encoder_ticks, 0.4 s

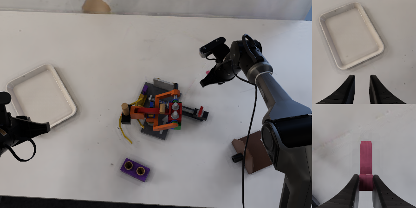R joints 7 125 -99 7 54 -27, 477 -169 79, 23 13 -96, 57 -82 2, 14. L joints 7 49 -46 -1 54 0, 228 331 247, 58 12 -81, 17 -99 -3, 17. Camera -1 -14 873, 43 4 -90, 6 -100 -2
2127,3475,921,2123,2666,1746,14,2124,2605,1527,2042,2663,2043,17

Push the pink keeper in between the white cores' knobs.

2105,3403,1019,2229,2705,1468,0,2124,2605,1527,2042,2663,2043,17
